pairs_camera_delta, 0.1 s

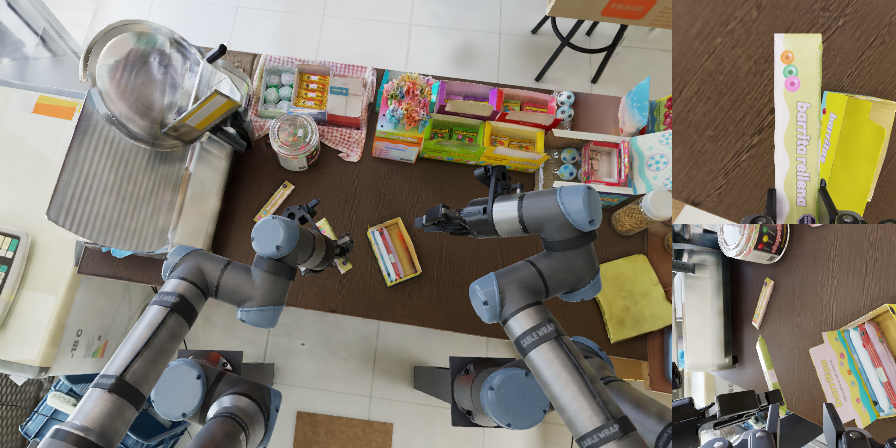R 185 2 968, -69 10 71, 71 29 65, 33. L 8 81 1073, 38 20 90, 81 -55 -22, 30. Camera 1203, -1 -28 -96

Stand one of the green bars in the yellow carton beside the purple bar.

R: position x=+0 y=+0 z=+0 grip=-1 | L: position x=+49 y=-14 z=-33 rotation rx=+4.3 ry=+12.2 rz=+9.9 grip=-30
